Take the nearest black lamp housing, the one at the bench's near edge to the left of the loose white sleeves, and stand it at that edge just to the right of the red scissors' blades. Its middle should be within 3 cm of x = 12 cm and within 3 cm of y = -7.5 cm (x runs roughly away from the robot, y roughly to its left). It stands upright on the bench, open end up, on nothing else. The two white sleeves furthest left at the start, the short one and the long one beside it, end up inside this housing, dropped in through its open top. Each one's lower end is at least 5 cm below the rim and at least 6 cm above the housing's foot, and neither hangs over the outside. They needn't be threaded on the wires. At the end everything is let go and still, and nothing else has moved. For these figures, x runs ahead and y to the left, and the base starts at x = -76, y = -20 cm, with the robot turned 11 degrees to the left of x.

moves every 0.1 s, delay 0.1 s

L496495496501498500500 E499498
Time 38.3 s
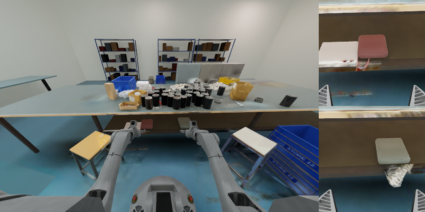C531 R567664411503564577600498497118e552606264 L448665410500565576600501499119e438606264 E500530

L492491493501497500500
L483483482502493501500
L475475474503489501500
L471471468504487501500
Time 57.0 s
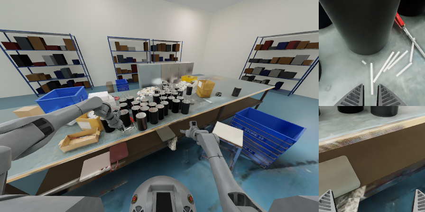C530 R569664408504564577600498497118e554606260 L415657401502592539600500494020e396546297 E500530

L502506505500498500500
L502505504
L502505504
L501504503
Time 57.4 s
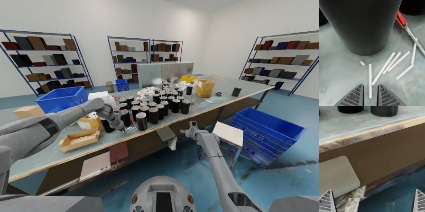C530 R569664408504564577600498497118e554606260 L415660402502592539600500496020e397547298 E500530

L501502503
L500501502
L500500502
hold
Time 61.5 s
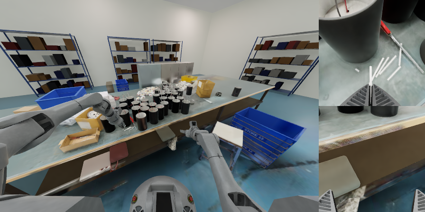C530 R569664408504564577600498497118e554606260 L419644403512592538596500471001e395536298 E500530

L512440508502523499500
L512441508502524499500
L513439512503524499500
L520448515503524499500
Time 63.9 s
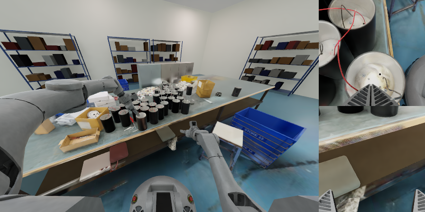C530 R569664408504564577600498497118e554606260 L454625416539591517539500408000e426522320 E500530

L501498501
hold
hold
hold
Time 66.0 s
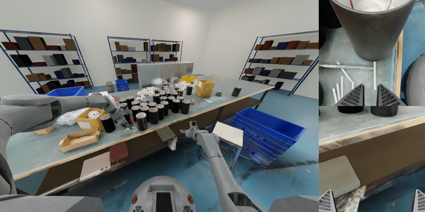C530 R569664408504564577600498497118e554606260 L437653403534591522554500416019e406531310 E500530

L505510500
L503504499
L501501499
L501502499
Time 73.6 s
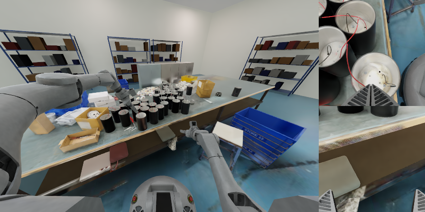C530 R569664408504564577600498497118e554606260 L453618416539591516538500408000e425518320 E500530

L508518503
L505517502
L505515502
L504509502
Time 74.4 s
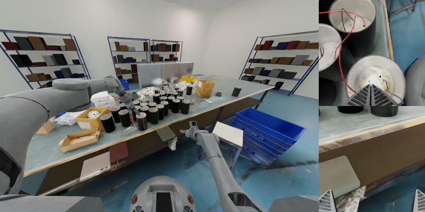C530 R569664408504564577600498497118e554606260 L455625417539591516538500408000e430522322 E500530

hold
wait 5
L497492499500500500509
L493484497500500500509
L482474493500499500519
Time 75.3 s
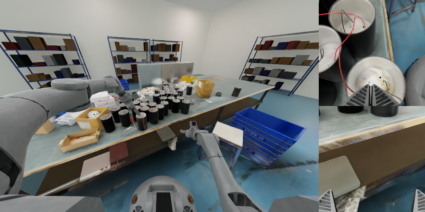C530 R569664408504564577600498497118e554606260 L454621417540590516537500407010e425519320 E500530

L473468489500499500514
L458478483500499500507
L446492478
L457522480499493501500
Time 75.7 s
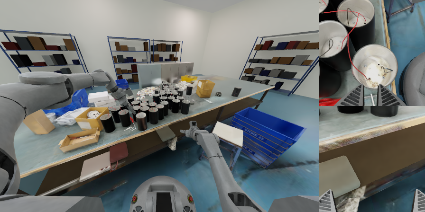C530 R569664408504564577600498497118e554606260 L439616410540590518540501408020e413517313 E500530

L474545485499487501500
L487559483498485501500
L491563484498485501500
L496555487498487501500
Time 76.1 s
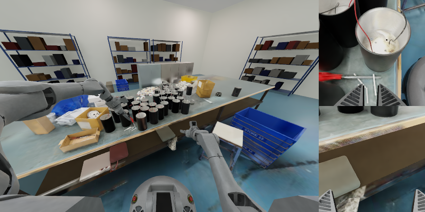C530 R569664408504564577600498497118e554606260 L434637407534590526557501418020e405523309 E500530

L498549489497490501500
L503541495498495501500
L506538500
L508527503
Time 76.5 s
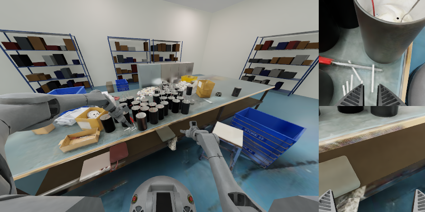C530 R569664408504564577600498497118e554606260 L435652406532591526563501422020e406530310 E500530

L507518502
L504509501
L502503500
hold
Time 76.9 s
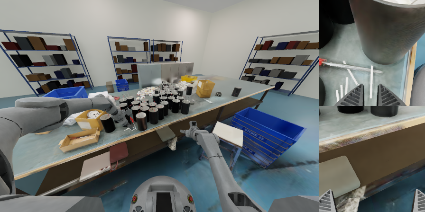C530 R569664408504564577600498497118e554606260 L436656406532591526563500422020e410534312 E500530

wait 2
L503504502500501500500
L505508505500503500500
L506510503500503500500
L504510501500503500500
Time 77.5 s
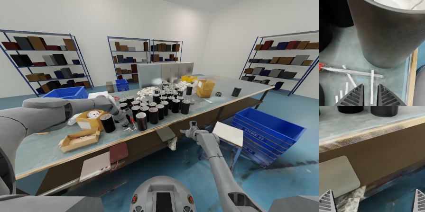C530 R569664408504564577600498497118e554606260 L439658409533591526561500421020e412535313 E500530

L501508499
L500507499
L499505499
L499504498
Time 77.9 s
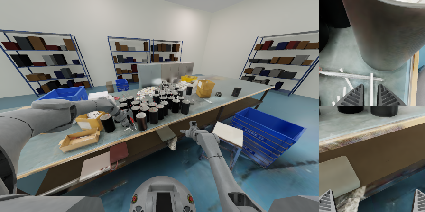C530 R569664408504564577600498497118e554606260 L439660409534590526560500420020e414537314 E500530

L498503498
L498502498
L498502498
L498502498
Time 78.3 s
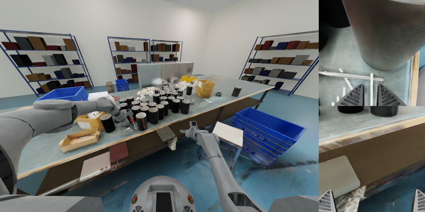C530 R569664408504564577600498497118e554606260 L439660409534591526560500420020e414537315 E500530

L499501498
hold
L499501499499500501495
L499502500499500501495
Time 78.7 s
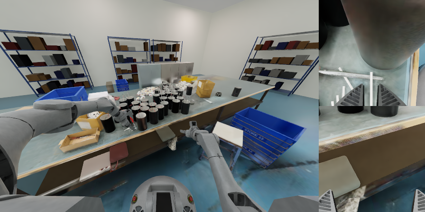C530 R569664408504564577600498497118e554606260 L439661408534591525559500420018e415537315 E500530

L499501500500500500495
L499501500500500500495
L500502500
hold
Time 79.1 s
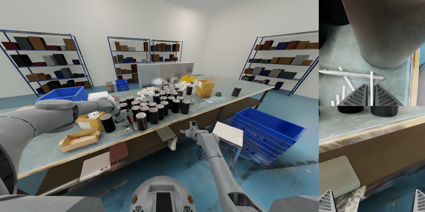C530 R569664408504564577600498497118e554606260 L439661409533591525560500420008e415537315 E500530

L500502499500500500495
L500502499500500500495
L500500499
L498499501
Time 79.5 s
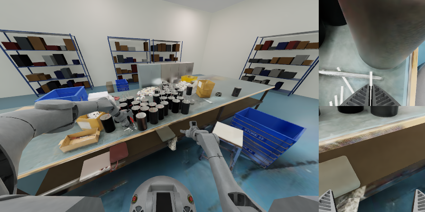C530 R569664408504564577600498497118e554606260 L439661408534591524559500419002e415537315 E500530

L498499501
hold
hold
hold
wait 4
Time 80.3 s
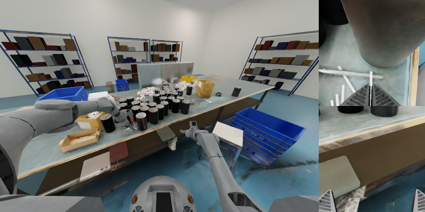C530 R569664408504564577600498497118e554606260 L439661408533591525559500420002e414537315 E500530

hold
L499495499
L497490497
L496488497
L496488497
L499493499
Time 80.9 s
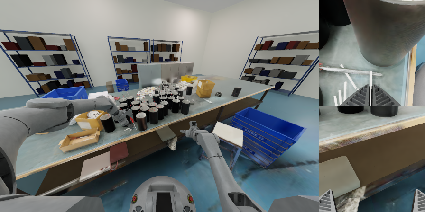C530 R569664408504564577600498497118e554606260 L437656407533591525559500420002e412535313 E500530

L500498500
hold
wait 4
L501491500500502500500
L500482500500503500500
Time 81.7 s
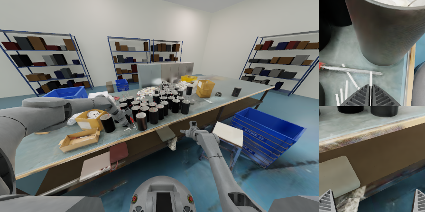C530 R569664408504564577600498497118e554606260 L437654407534591524559500419002e411532313 E500530

L499472502501505500500
L496468502500506500500
L497464503501506500500
L497463505502506500500
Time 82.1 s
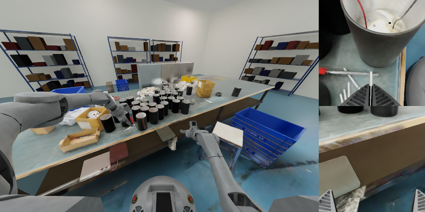C530 R569664408504564577600498497118e554606260 L436644407536591522554499416002e409528312 E500530

L497464503501506500500
L497464503501506500500
L496463503501506500500
L496464503501506500500
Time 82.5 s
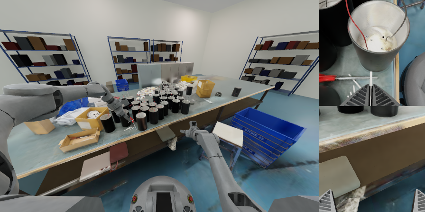C530 R569664408504564577600498497118e554606260 L436630407538591519547499412002e409521312 E500530

L496464504501506501500
L498464504501506501500
L499471503501505500500
L498479503501504500500
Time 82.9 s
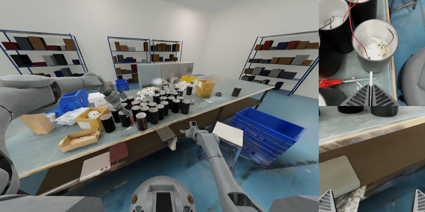C530 R569664408504564577600498497118e554606260 L435616408540590516540499408002e410516312 E500530

L498490502
L499496501
hold
hold
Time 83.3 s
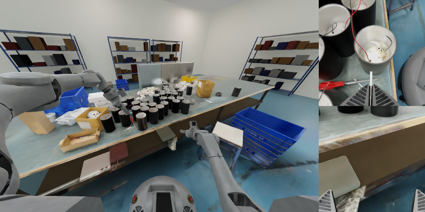C530 R569664408504564577600498497118e554606260 L435614409540590516539499408002e411515312 E500530

hold
hold
hold
hold
hold
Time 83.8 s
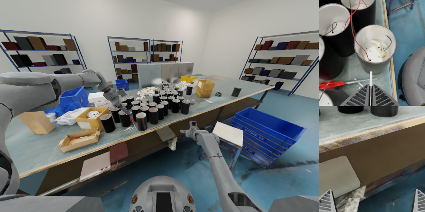C530 R569664408504564577600498497118e554606260 L435614409540590516538500408002e412515313 E500530

L508501503
L516502507
L524503511
L528505512
L531506512
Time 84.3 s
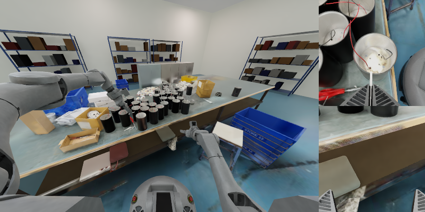C530 R569664408504564577600498497118e554606260 L443614412539591516537501407002e417515315 E500530

L531506512
L530507511
L529509510
L520515507
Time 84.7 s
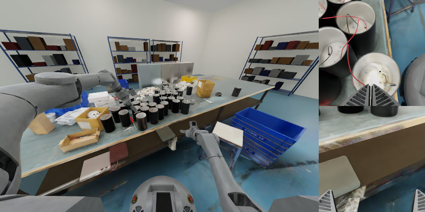C530 R569664408504564577600498497118e554606260 L454617417539591516538500407002e426518320 E500530

L513519504
L508518502
L506517501
L504510501
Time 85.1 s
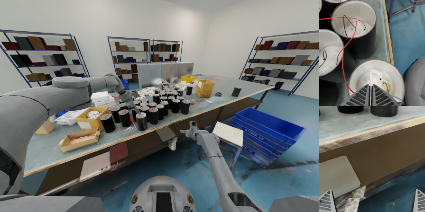C530 R569664408504564577600498497118e554606260 L456623418539591516538500407002e431521322 E500530

L503504500
L502501501
L502501501
L502501500
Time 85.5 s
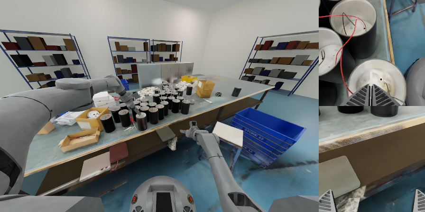C530 R569664408504564577600498497118e554606260 L456624418539591516538500407002e432522322 E500530

L502502499
L502501500
hold
hold
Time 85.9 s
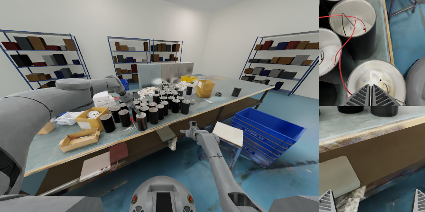C530 R569664408504564577600498497118e554606260 L457624418539590516538500408002e432522322 E500530

L500500500500500500519
L500500500500500500519
L500500500500500500512
hold
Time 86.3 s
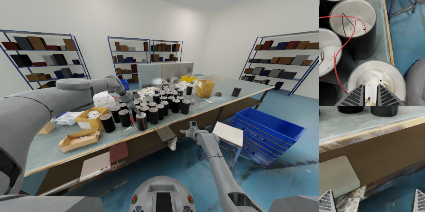C530 R569664408504564577600498497118e554606260 L457624418539590516538500408019e432522322 E500530

hold
hold
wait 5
L496491498
L492482496
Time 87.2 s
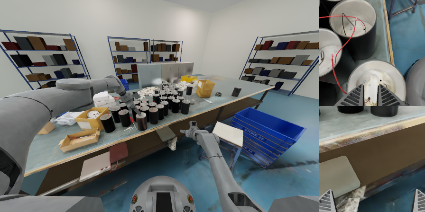C530 R569664408504564577600498497118e554606260 L457623417540590516538500407020e430520321 E500530

L477473493
L466468488
L451482482500497500500
L440497478500496501500
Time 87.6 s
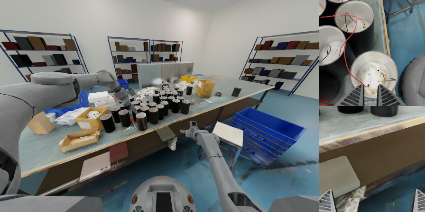C530 R569664408504564577600498497118e554606260 L446614413540590516538500408020e418517316 E500530

L443525482499486502500
L453543489498478504500
L459556485496475504500
L462557486496476503500
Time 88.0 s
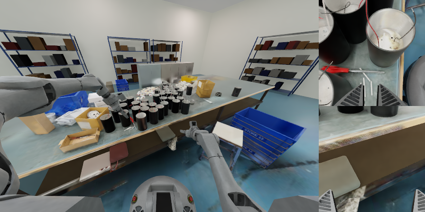C530 R569664408504564577600498497118e554606260 L424631408530592525564500424020e405520309 E500530

L469552487496479503500
L477546490497482503500
L490542496498491502500
L497542499498498501500
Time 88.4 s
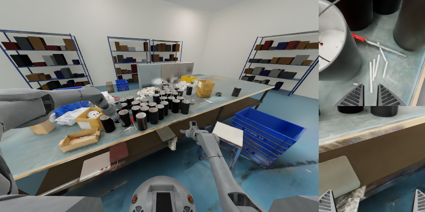C530 R569664408504564577600498497118e554606260 L416649406521594528579500438020e405528309 E500530

L503531505
L505522504
L504511502
L501504500
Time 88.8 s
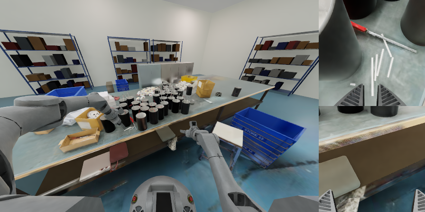C530 R569664408504564577600498497118e554606260 L418656407522594527579500438020e409532312 E500530

hold
hold
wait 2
L501503501
L502507502
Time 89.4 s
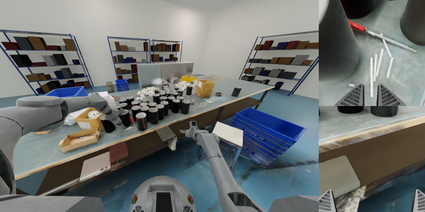C530 R569664408504564577600498497118e554606260 L418657407522594527578500438020e410533312 E500530

L503508502
L503507502500499500500
L502505501
L501504501
